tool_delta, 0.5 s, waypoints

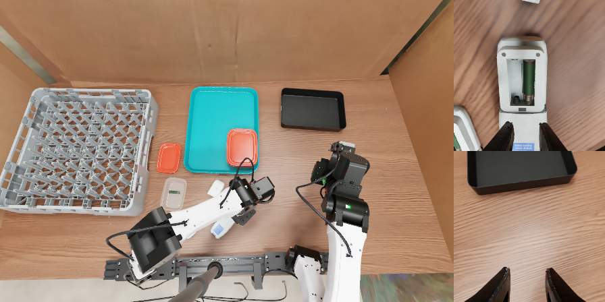R 300 710 243, 20 70 69, 97 -2 -26, 21. L 23 873 117, -7 100 -5, 70 1 -71, 19. Camera 945, -1 93 37, 100 1 0

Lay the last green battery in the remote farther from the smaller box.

R500499500500500500501 L504504479498506499501
